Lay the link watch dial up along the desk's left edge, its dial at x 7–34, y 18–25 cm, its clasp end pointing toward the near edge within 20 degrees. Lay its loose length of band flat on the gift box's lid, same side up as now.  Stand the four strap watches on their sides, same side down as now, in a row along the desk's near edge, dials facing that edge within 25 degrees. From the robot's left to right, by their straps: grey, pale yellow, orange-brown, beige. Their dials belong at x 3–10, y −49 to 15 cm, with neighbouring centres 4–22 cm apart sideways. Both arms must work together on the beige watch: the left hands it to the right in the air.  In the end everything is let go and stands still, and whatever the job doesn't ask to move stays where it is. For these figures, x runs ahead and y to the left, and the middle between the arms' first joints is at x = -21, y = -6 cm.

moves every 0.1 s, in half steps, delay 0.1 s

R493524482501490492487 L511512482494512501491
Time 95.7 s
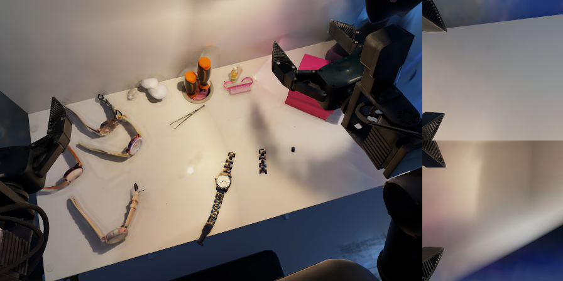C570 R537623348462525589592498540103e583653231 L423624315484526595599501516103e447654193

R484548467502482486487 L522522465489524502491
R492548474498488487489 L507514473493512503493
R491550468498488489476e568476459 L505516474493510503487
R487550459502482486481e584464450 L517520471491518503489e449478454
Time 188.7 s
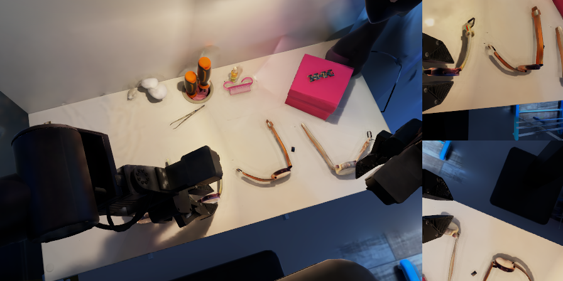C570 R574656287492599494439500579022e643574236 L500671280550586509527495404026e399597240

hold
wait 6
L500470500
L500438500
L490418510504498501500
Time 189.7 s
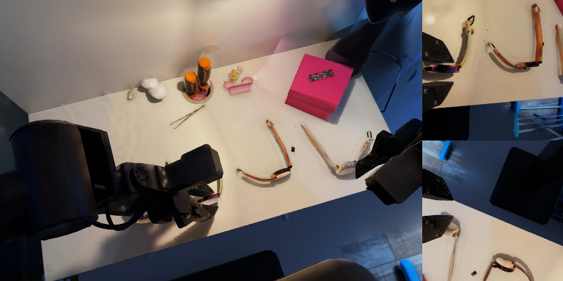C570 R574656287492599494439500579022e643574236 L500666279550586507527493404027e399595240

L479416515504496501500
L459444523502480502500
L444470527497466506500
L432490527493462507506
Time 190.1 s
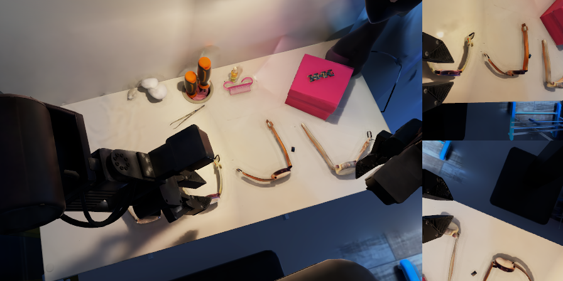C570 R574656287492599494439500579022e643574236 L495655281548587511536492407027e397589239

L427496532495462505506
L450500520497476504500
L450502518495476503500
L438502519493468505500
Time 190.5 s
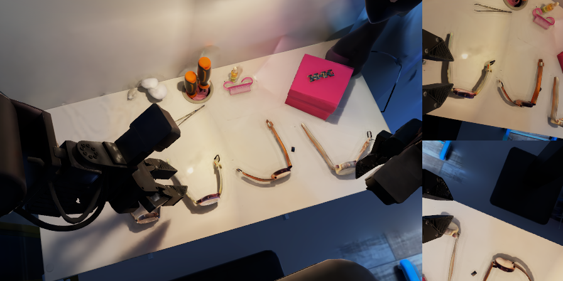C570 R574656287492599494439500579022e643574236 L484654285542589518555491417033e394587234

L450502520497476506500
L450500518497476504506
L440500520493468503505
L450502518495476503500
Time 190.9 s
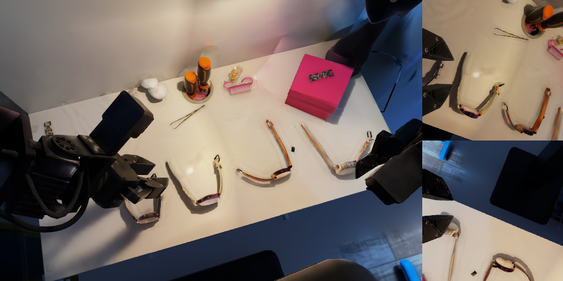C570 R574656287492599494439500579022e643574236 L473654289535591522571489430035e391585230

L451502516495476505500
L438502517493468505500
L450500518497476504500
L451500516497476504506
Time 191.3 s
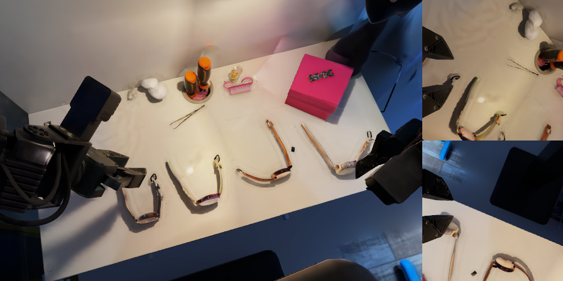C570 R574656287492599494439500579022e643574236 L463655292528593524583489445037e390584226

L438502517493470505506
L446502517495476503500
L448500517495476503500
L438502517493470505500
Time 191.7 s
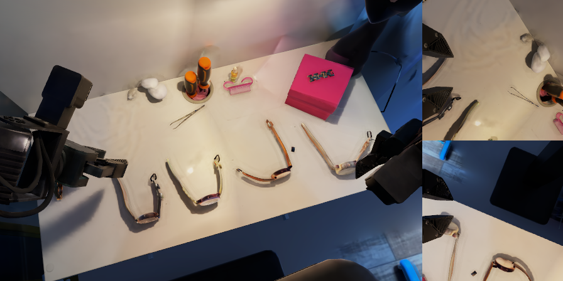C570 R574656287492599494439500579022e643574236 L453655296521594526592490461043e389583224

L444502517495476505500
L444500517495476503500
L435500521495470503500
L444502517497476504500
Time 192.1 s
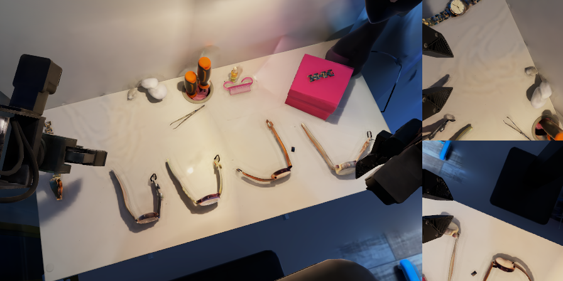C570 R574656287492599494439500579022e643574236 L441655300514596525597491480043e388582223

L447502515495476505500
L436502519493470505500
L448500517495476503500e500508500
L449500515495476503505e500510502
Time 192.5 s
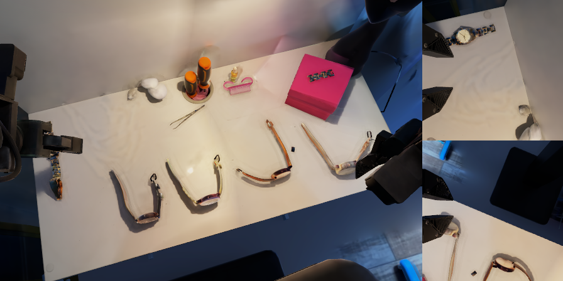C570 R574656287492599494439500579022e643574236 L429656303506597524600494499043e388581222

L442504518493470503505
L451504516495476503500
L459514511495478503500
L461522511495478503500
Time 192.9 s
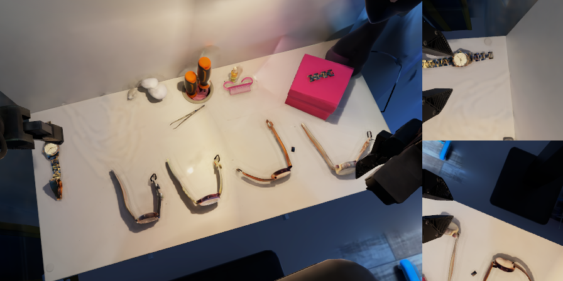C570 R574656287492599494439500579022e643574236 L418656307499598521598497517047e388582223

L466524508495480503500
L484526501496488501500
L496528497498494500500
L500528498498496500500
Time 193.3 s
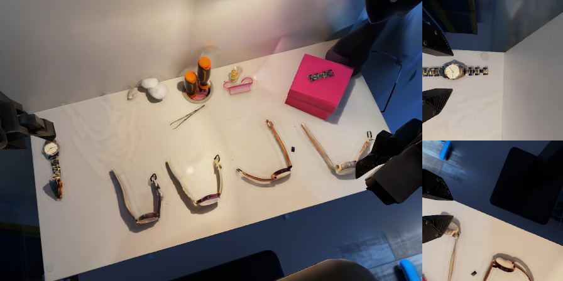C570 R574656287492599494439500579022e643574236 L413660309495598519596499529047e389583224

L503522496498496502500
L500518498
L501518496498498500500
L503518496
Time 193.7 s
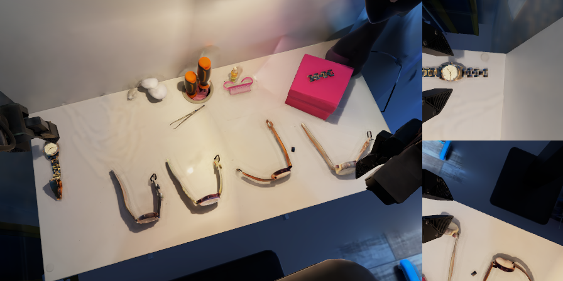C570 R574656287492599494439500579022e643574236 L413664309494598518595500532047e389585224

L501518496498496500500
L500512498
L501506496
hold
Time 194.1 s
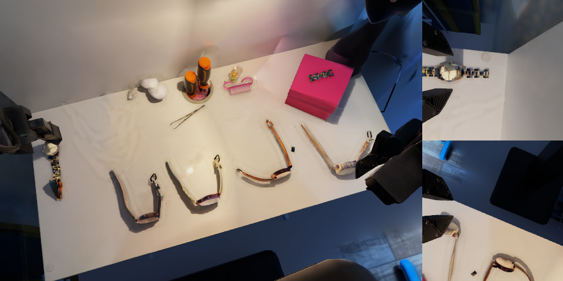C570 R574656287492599494439500579022e643574236 L413667309494598517594500534047e389586224

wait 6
L500506500
L500512500500502500500
L502512502
L502514502
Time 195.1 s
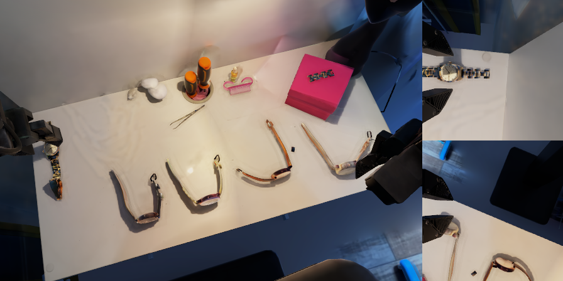C570 R574656287492599494439500579022e643574236 L413668308494598517594500533047e389586224

L502514502500504500500
L502512500
L502512500
L502514502
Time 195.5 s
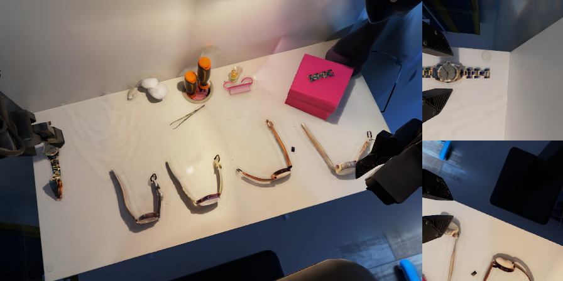C570 R574656287492599494439500579022e643574236 L413671308494598517595500532047e389587225

L502512502
L502512502
L502516500
L502512500
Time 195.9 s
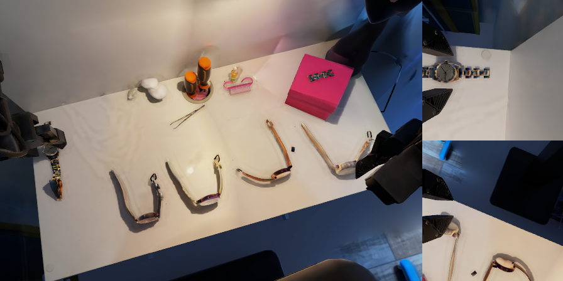C570 R574656287492599494439500579022e643574236 L413673308494598517595500531047e389588225

L502508500
L502508502
L500510502
L502510502
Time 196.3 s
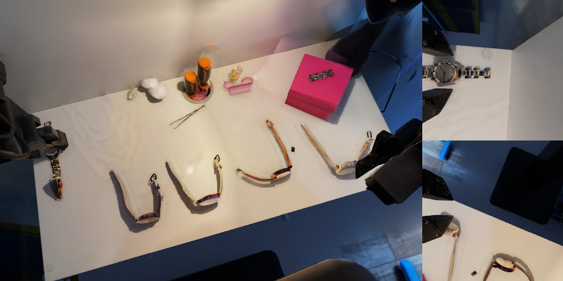C570 R574656287492599494439500579022e643574236 L413675308494598517595500531047e390588225

L502508502
L502508500
L500510502
L500500500
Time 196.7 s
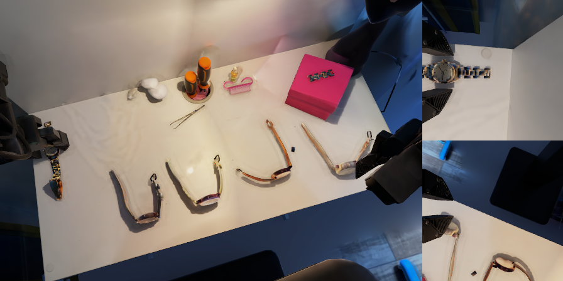C570 R574656287492599494439500579022e643574236 L413676309495598517595500531048e390589225

L500500500
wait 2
L500498500
L500496500
L500496502500500500472
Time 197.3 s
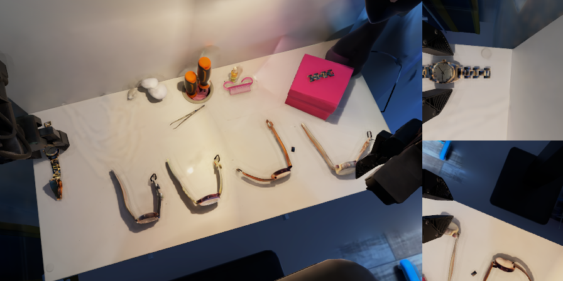C570 R574656287492599494439500579022e643574236 L413676308495598517595500531048e390589226

L500496502502500500472
L502498502502500500480
L500500500500500500500
L500500500
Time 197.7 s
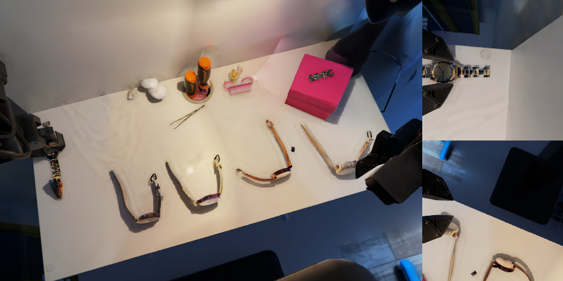C570 R574656287492599494439500579022e643574236 L413675308494598517595500531033e390588226

hold
L500500502502500500514
hold
L500500500500500500496
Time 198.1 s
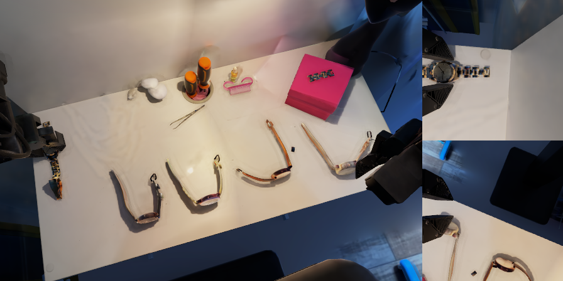C570 R574656287492599494439500579022e643574236 L412675309494598517595500531038e390588226

L500498502500500500490
L502498502500500500492
L502498502
hold
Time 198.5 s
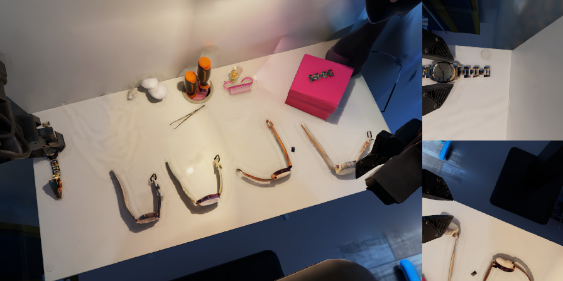C570 R574656287492599494439500579022e643574236 L412675308494598517595500531034e390588226

L500500500
hold
L502482498502500500487
L503466494502500500487
L503446492504500501488
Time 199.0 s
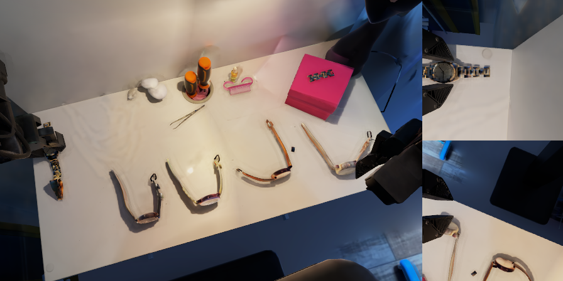C570 R574656287492599494439500579022e643574236 L413673308494598517595500531033e389588225

L504434487504498503488
L511428473506498501488
L513430464508500501490
L513432451509500504490
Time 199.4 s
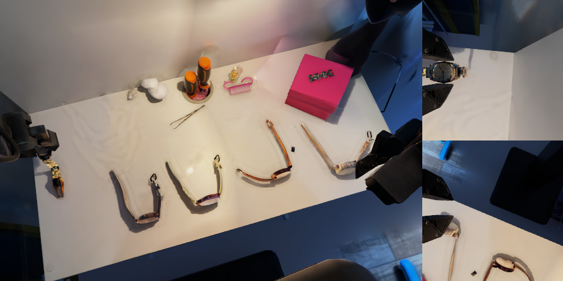C570 R574656287492599494439500579022e643574236 L416659302493598520595501532033e387584217

L516434444511500504490
L519436438510500502490
L517438436510500502490
L517442436509500504490
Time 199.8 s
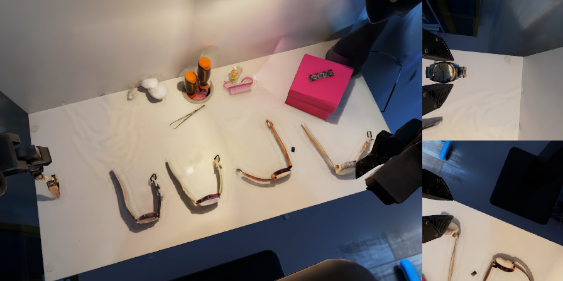C570 R574656287492599494439500579022e643574236 L420648292491596526595500532033e384581205

L518446434509500504490
L520448434509500504490
L518450434509498504490
L517460436508500501490
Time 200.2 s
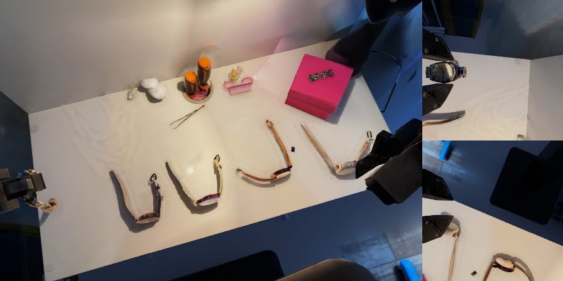C570 R574656287492599494439500579022e643574236 L424637278489594531595501532033e384579191

L517466436508500501490
L510478455506498503490
L509484461
L512486455504500501490
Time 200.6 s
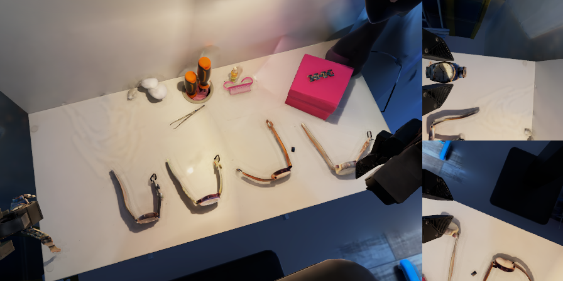C570 R574656287492599494439500579022e643574236 L428632267488593535595500532033e386578178

L512488453
L512490455e520484447
L507494473e514480466
L505504472
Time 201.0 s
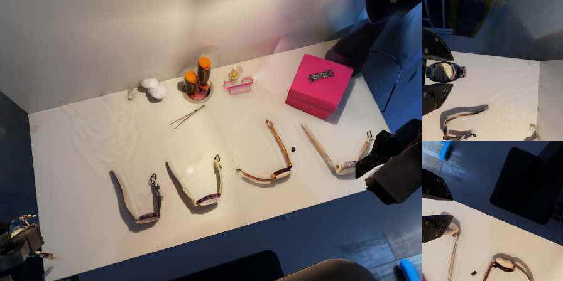C570 R574656287492599494439500579022e643574236 L430629259488592537595500531033e389577169

L509504471
L509500473
L505500481
L505500485e514478476
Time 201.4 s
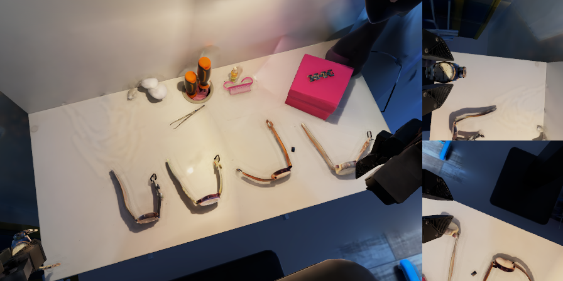C570 R574656287492599494439500579022e643574236 L432629254488592536595500532033e392576164

L504500487e514474476
L501504482
L503504482
L505502485
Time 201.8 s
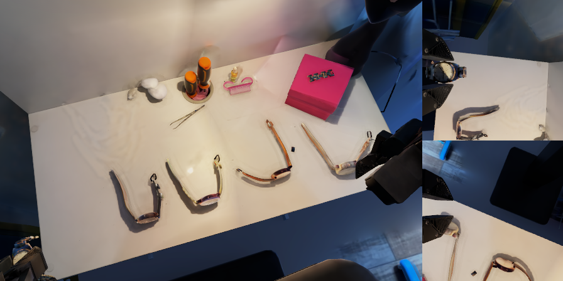C570 R574656287492599494439500579022e643574236 L433629251488592536595500532033e394573160

L504500489
L501498494e508480489
Le505480493
L496502497
